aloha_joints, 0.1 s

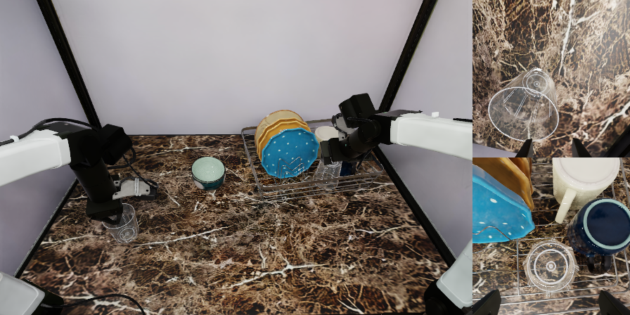R joints 19 96 74 -34 9 9, 419 -292 156, 57 1 -82, 8 -100 4, 86. L joints -22 80 63 -69 -2 52, 227 313 135, 7 2 -100, -96 -27 -7, 35. Camera -179 20 667, 76 -1 -65, -1 -100 0
[-0.386, 1.403, 1.104, -1.203, -0.040, 0.907, 0.38, 0.334, 1.682, 1.286, -0.589, 0.164, 0.166, 0.93]

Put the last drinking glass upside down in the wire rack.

[-0.389, 1.406, 1.104, -1.215, -0.039, 0.912, 0.39, 0.334, 1.682, 1.286, -0.589, 0.164, 0.166, 0.93]
